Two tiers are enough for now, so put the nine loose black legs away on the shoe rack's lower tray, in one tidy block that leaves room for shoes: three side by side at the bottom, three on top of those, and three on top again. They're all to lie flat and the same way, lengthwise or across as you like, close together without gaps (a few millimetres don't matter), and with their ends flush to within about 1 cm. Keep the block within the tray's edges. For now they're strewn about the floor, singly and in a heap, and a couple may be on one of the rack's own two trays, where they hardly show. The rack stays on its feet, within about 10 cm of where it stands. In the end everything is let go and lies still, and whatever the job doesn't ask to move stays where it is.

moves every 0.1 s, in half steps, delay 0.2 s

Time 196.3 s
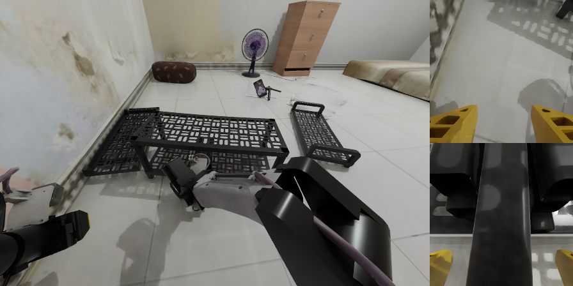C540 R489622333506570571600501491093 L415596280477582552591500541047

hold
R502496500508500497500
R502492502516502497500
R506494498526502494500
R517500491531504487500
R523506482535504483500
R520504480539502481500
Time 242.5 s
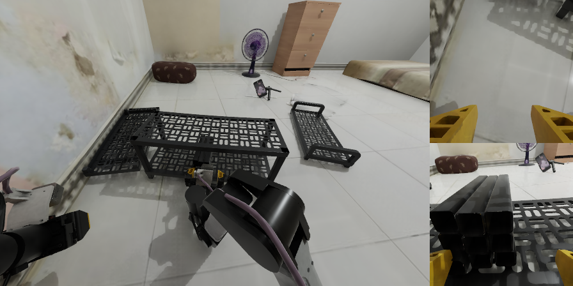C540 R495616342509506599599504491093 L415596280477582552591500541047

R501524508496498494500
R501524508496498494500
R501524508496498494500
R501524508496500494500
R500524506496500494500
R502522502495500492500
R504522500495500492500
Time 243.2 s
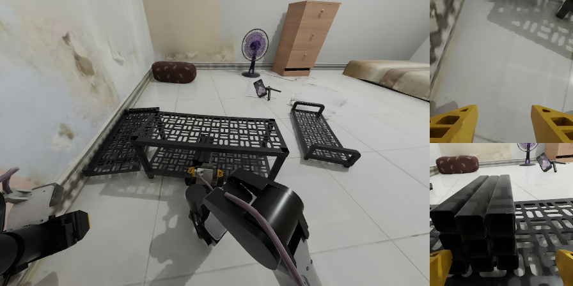C540 R495617343509506599599504491093 L415596280477582552591500541047

R504512500
R502504502
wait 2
R501496494
R499490488502500496500
R491478483
R482468477506500498500
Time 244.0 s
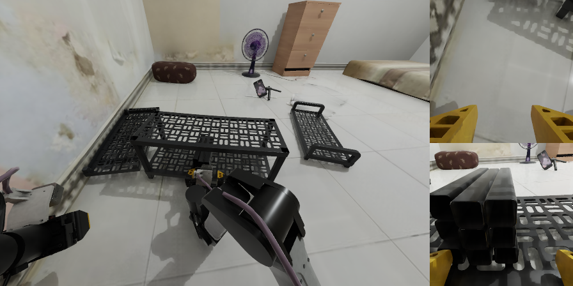C540 R495619343509508599600501491093 L415596280477582552591500541047

R474460482508502499500
R469452487510502501500
R474452502512502503500
R479454518514502505500
R486466527512502503500
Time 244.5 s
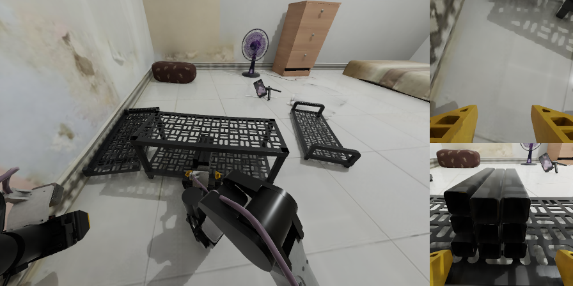C540 R492617342508506599600498492093 L415596280477582552591500541047

R495482533510502501500
R498496526506502500500
R502498528
R498494524
R496492522506498501500
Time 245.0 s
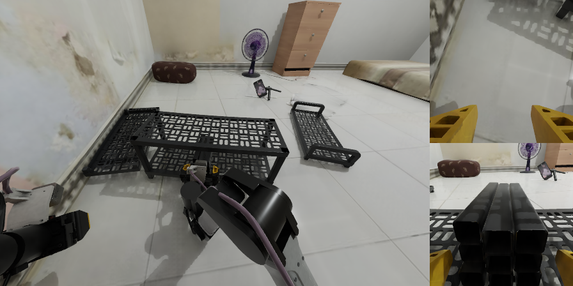C540 R490614347510501599600500490093 L415596280477582552591500541047

R497496518
R497498518
R496492518
R495490516
R495492512
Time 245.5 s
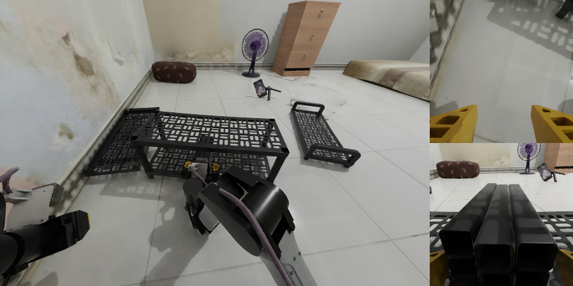C540 R491615351510500600600500490093 L415596280477582552591500541047

R495494508
R495496506
R496496504
R496496504
R496496504
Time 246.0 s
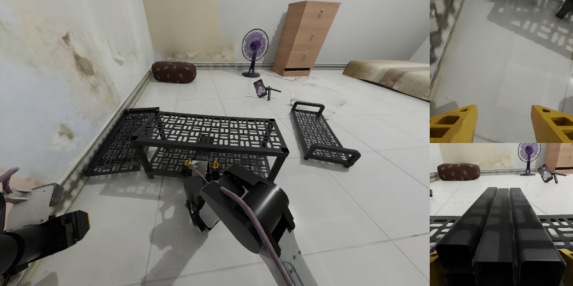C540 R491614352509499600600501491093 L415596280477582552591500541047

R496496502
R496496502
R496496504
R496496502
R496496502
R496496504
R496498502
R496496502
R496496504
R496496504
R496496502
R496496502
R496496502
R496496502
R496496502
R496498502
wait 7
R500498500500500500495
R500498500500500500495
R500500500500500500492
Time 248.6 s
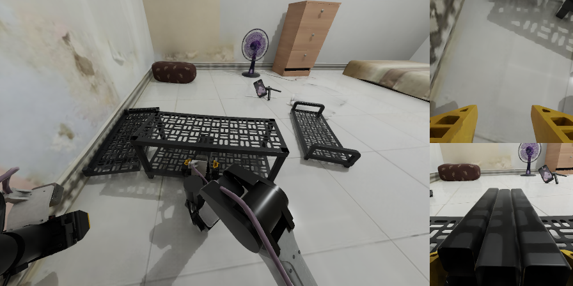C540 R490614353509499600600501491092 L415596280477582552591500541047

R500498500500500500492
R500498500500500500492
R500498500500500500492
R500498500500500500492
R500498500500500500492
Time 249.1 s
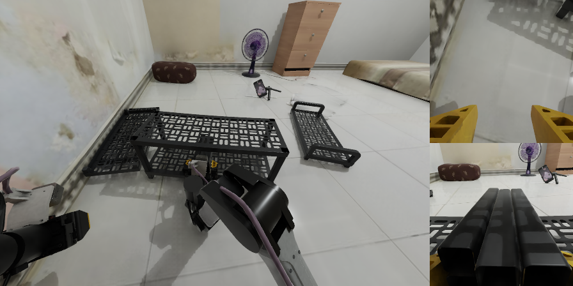C540 R490614353509499600600501491078 L415596280477582552591500541047

R500498500500500500492
R500498500500500500492
R500500500500500500492
R500500500500500500492
R500500500500500500495
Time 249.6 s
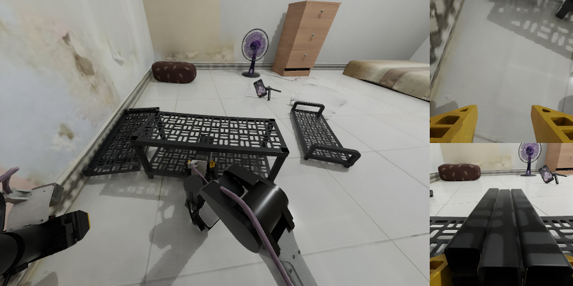C540 R490613353509499600600500491068 L415596280477582552591500541047

R500500500500500500495
R500500500500500500506
hold
R500494498502500500500
R500488496504500500500
R499488492
R499488488
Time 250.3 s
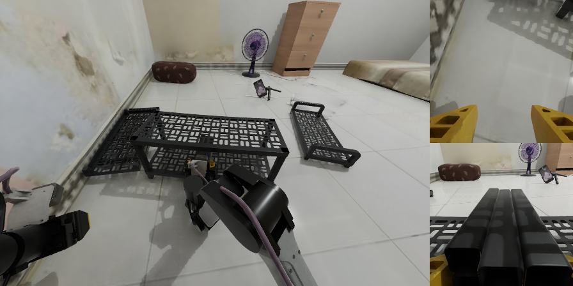C540 R490613353509499600600500491067 L415596280477582552591500541047

R501490484
R502492480
R502496478
R500498476
R500498478
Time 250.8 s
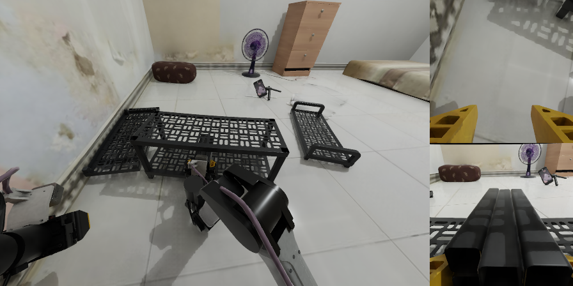C540 R491613352509498600600500491067 L415596280477582552591500541047

R501496482
R503496484
R503496484
R503496484
R503496484
R503496484
R501496484
R501494488
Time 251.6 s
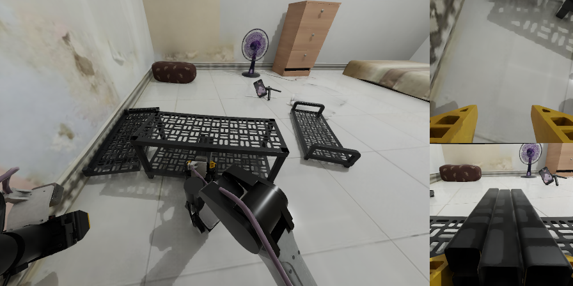C540 R490613351509497600600500491067 L415596280477582552591500541047

R501494494
R501494494
R501494494
R502494496
R502494496
R502494496
R502494496
R501494494
R502494496
R500494496
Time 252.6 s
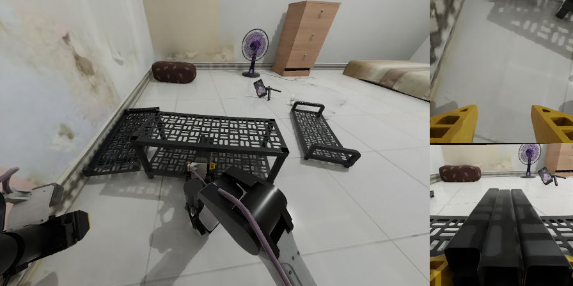C540 R490613350509497600600500491067 L415596280477582552591500541047

R500494496
R500494498
R500494498
R500494498
R500494498
R500494498
R500494498502500500527
R500494498502500500527
R500494498502500502516
hold
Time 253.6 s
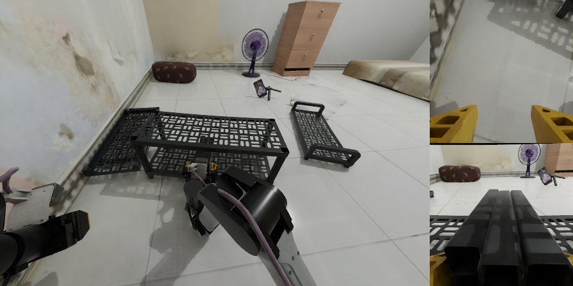C540 R491613350509497600600500491093 L415596280477582552591500541047

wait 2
R501492508
R501488514502500502500
R502490524
R503490534500500502500
R499490542498498502500
R502490550496500504500
R502488550499498506500
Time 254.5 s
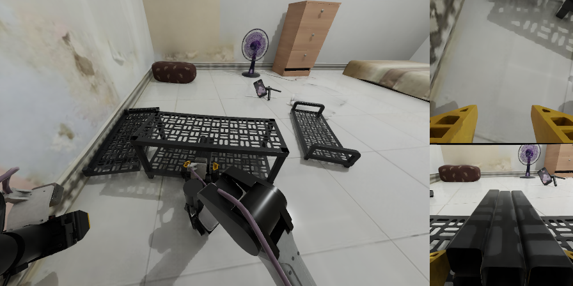C540 R490614351509498600600498491093 L415596280477582552591500541047

R502484544501498510500
R499484534503498510500
R499486532501498508500
R499488534501498508500
R501486532501498508500
